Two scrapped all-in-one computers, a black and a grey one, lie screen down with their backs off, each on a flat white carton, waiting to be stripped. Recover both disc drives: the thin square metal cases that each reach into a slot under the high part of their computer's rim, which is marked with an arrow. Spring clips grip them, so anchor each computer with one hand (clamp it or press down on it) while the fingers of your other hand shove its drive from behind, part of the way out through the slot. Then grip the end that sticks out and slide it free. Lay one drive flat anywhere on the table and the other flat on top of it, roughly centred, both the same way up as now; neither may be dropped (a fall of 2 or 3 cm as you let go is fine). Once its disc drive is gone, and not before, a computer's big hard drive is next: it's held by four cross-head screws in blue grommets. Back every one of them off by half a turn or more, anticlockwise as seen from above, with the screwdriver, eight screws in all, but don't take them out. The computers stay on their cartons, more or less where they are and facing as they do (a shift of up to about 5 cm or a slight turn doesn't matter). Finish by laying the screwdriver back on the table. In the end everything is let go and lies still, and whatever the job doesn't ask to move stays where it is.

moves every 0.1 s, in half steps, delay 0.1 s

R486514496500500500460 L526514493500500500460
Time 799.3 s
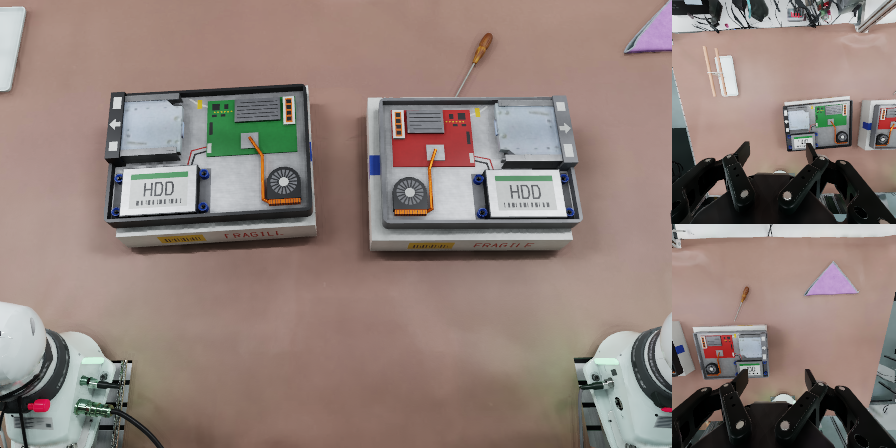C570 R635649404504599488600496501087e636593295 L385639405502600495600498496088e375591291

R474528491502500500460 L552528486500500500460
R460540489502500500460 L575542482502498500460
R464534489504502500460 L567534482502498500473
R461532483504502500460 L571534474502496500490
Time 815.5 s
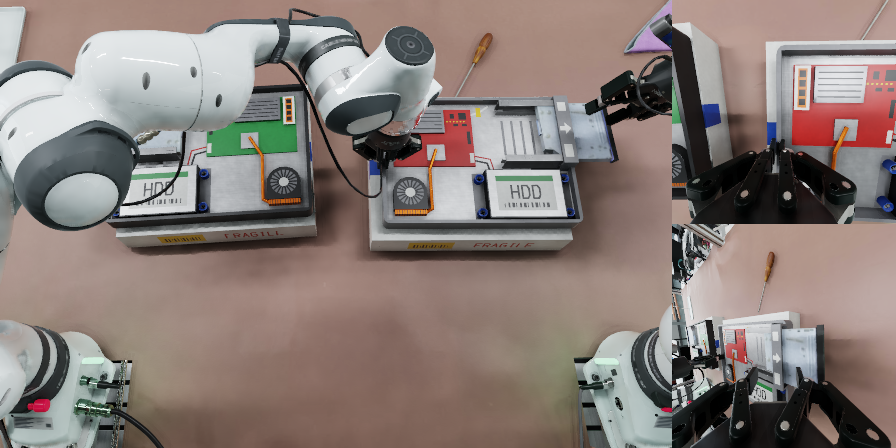C570 R626720384440580500580560499061e641593294 L523739369499600500600501501008e423627320

R570506506501498534500
R580514508501500538500
R582518507501500542500
R574530508501498548500
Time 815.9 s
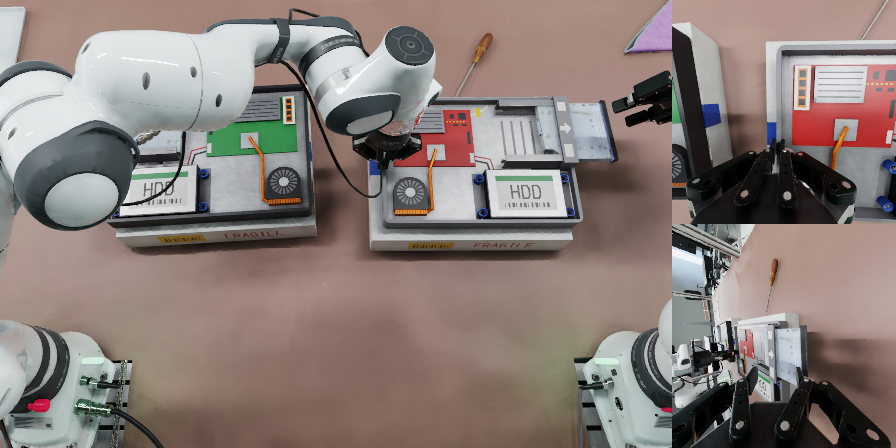C570 R636720384425567500567575499061e648597303 L523739369499600500600501501008e423627320

R568546508502498552500
R550566508500498554500
R534580507500498554500
R512582508500498554500
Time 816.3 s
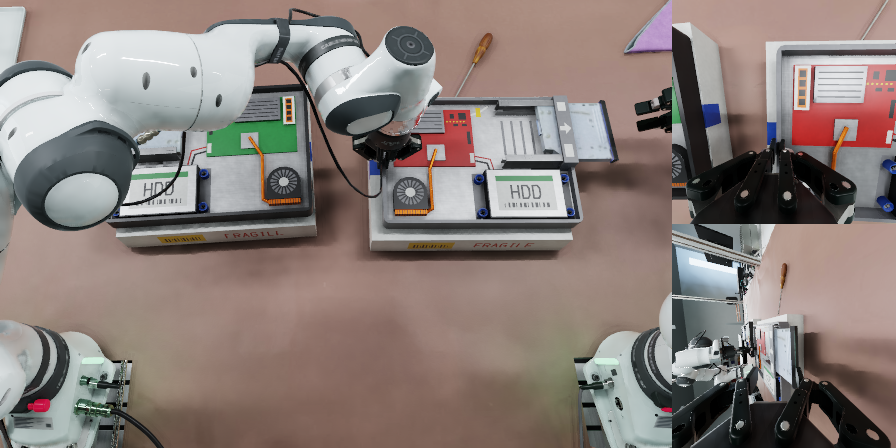C570 R643725384410543501543590499061e659608317 L523739369499600500600501501008e423627320

R496576506500498552500
R474554507501498546500
R458534505501498538500
R468514503503498524500
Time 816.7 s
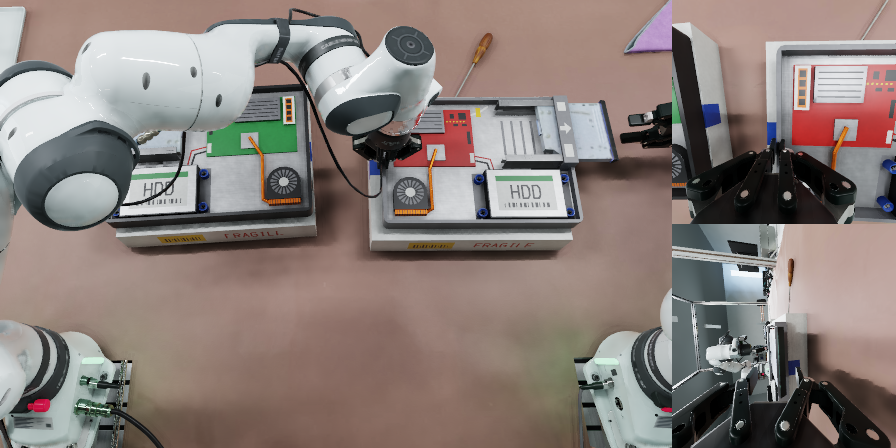C570 R640735385402518501518598499061e668623330 L523739369499600500600501501008e423627320

R468502501503498518500
R472494499502498514500
R472492497502500514500
R482498495500500510500
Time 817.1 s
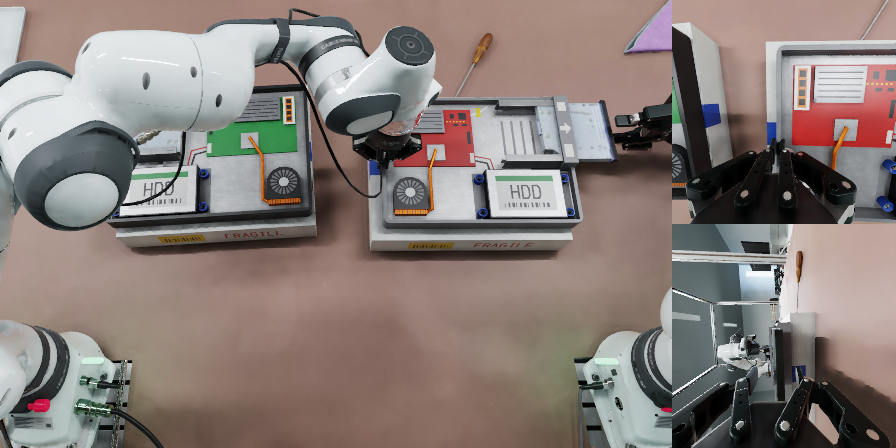C570 R635735386400509499509600500061e670629333 L523739369499600500600501501008e423627320

R484502495500500508500
R488504492500500508500
R486504494500502508500
R486506494500502510500
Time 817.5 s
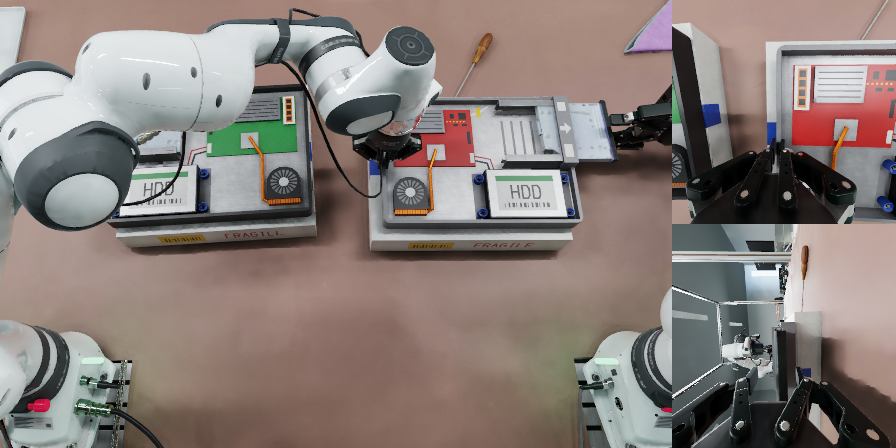C570 R632734386400505499505600499061e670630334 L523739369499600500600501501008e423627319

R484506493500502510500
R484506493500500508500
R490506492
R496506494
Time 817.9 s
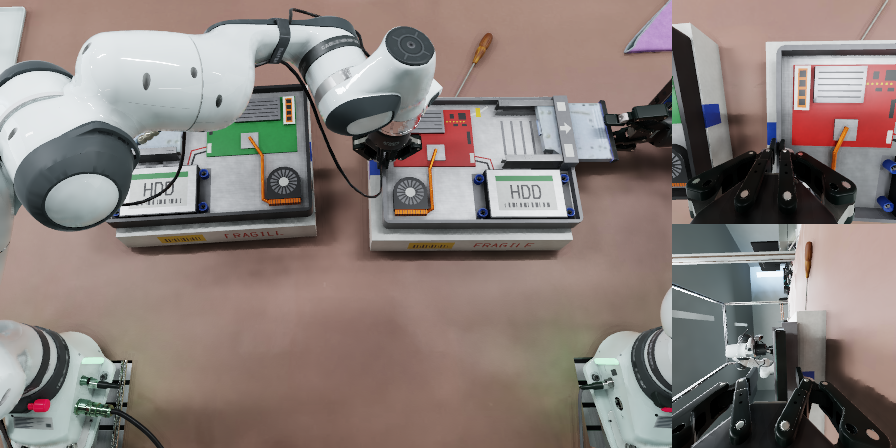C570 R629734386400501499501600499061e671632335 L523739369499600500600501501008e423627319

R502504494
R504504494
R504504494
R504504492
R504504492
R502504492
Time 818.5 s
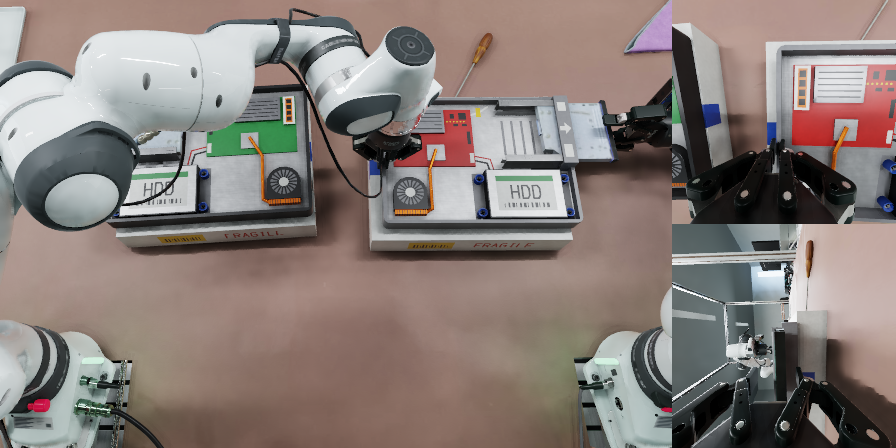C570 R629735386400500500500600500061e671632335 L523739369499600500600501501008e423627319

R500504492
R500502494
R498500494
R500498496
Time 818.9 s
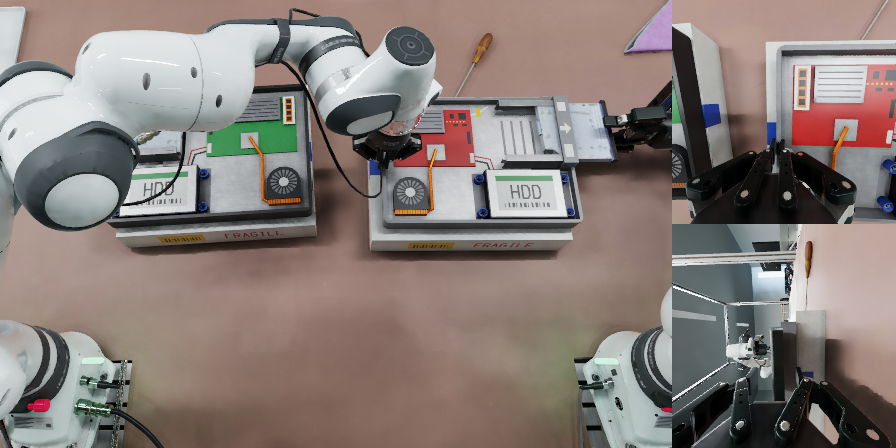C570 R629735385400500500500600499061e671633335 L523739369499600500600501501008e423627319

R500498496
R500498496
R500500496
R500500496
R500498496
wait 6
R500498498500500500460
R500498498500500500460
R500498498500500500460
R500498500500500500460
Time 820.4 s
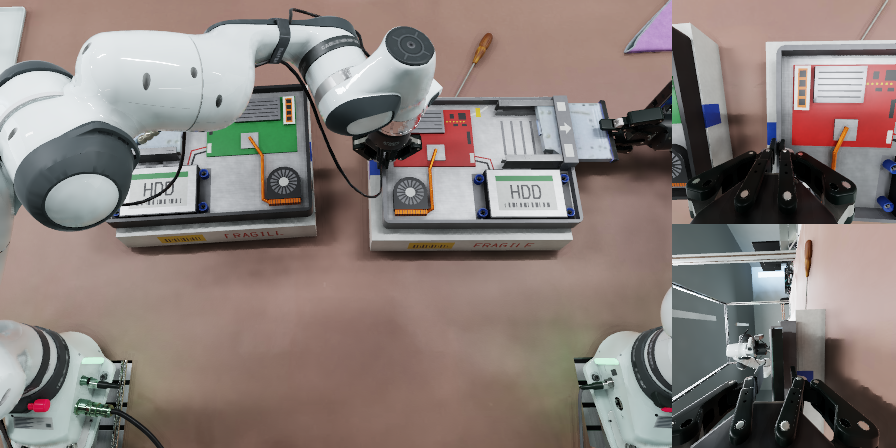C570 R629735385400500500500600499030e671633335 L523739369499600500600501501008e423627319

R500498500500500500470
R498498500500500500481
R498498500500500500482
R498498500500500500482
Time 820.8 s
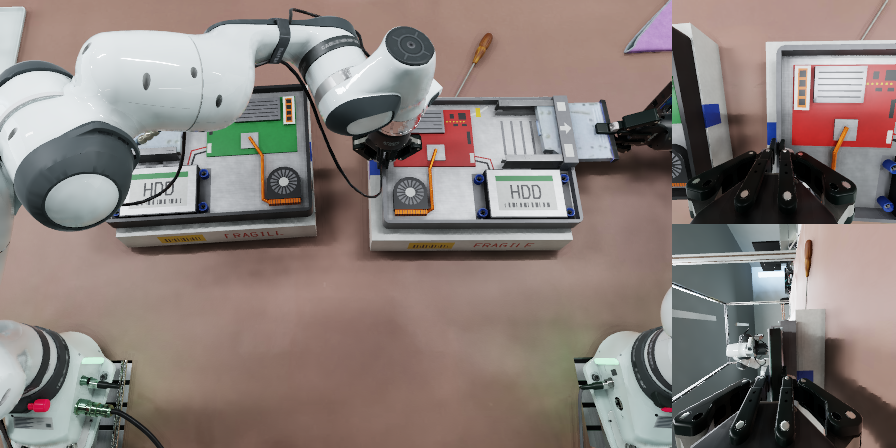C570 R629735385400500500500600500018e671633335 L523739369499600500600501501008e423627319

R498498500500500500482
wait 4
R520498499
R542498501
R564498500
R582498503
R592498505
R594500509
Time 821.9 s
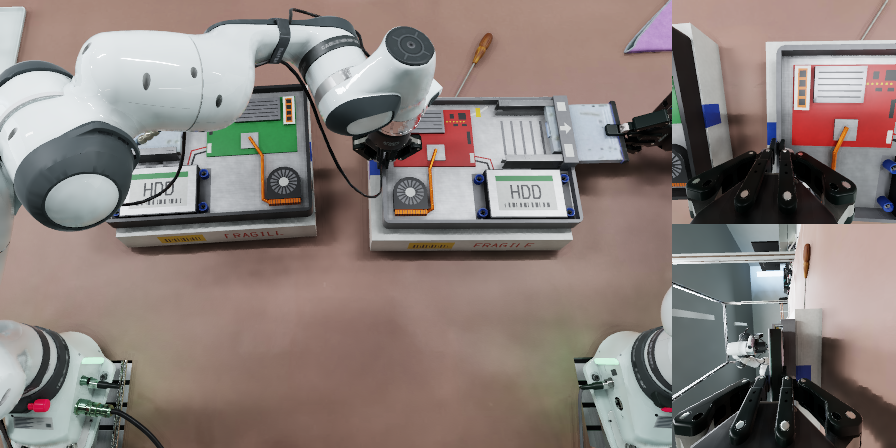C570 R637735384400502500502600500018e673632334 L523739369499600500600501501008e423627319

R592502511
R588506513496500508490
R583490523496498504490
R579472534496498502490
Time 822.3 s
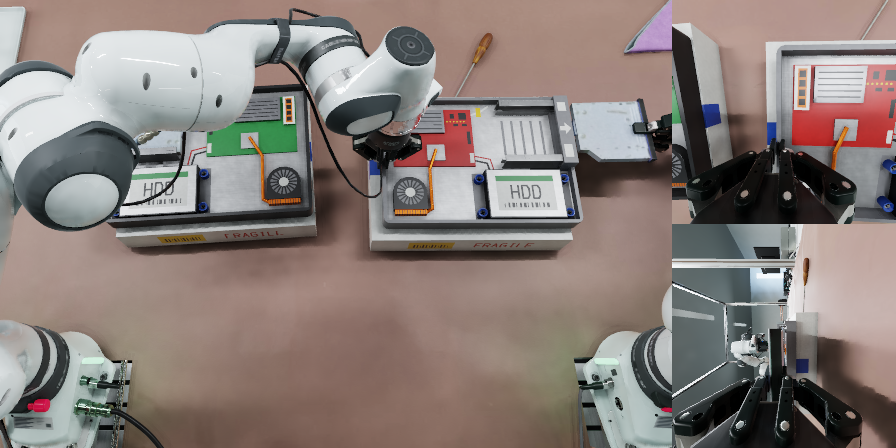C570 R649732384400502501502600501018e677633331 L523739369499600500600501501008e423627319

R550436550496496496490
R522406561496496492490
R476396575496496488490
R439394584498498486490
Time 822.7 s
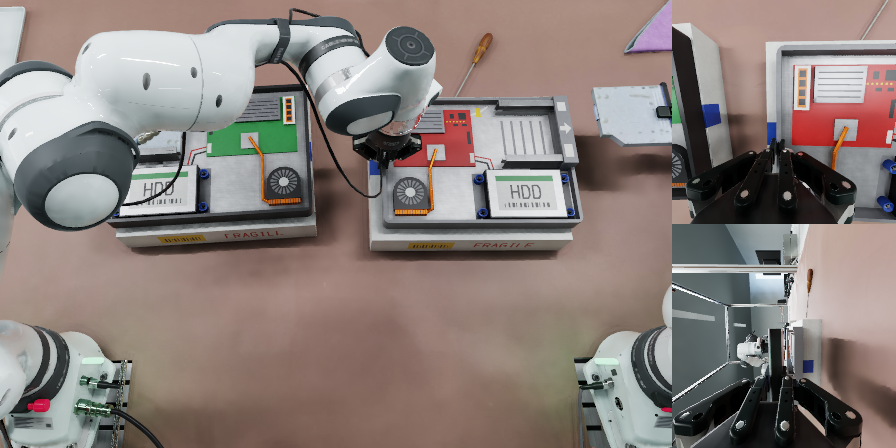C570 R655721390400506500506600501018e676630330 L523739369499600500600501501008e423627319

R413424583498500488490
R402460575498504490490
R402488565496506492490
R431504548494508496490
